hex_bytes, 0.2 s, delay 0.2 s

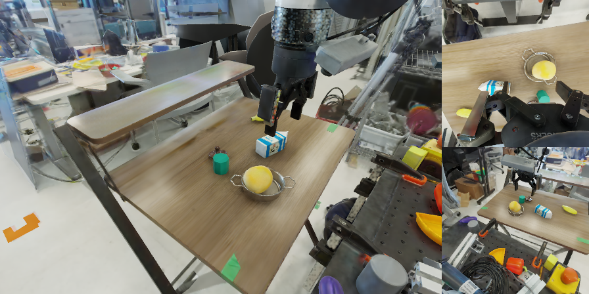R 130 251 422, 0 100 0, -71 0 -71, 88. Camera 401, 0 58 81, 100 -1 0

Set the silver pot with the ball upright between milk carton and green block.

7FC7FD7FF80080080000B
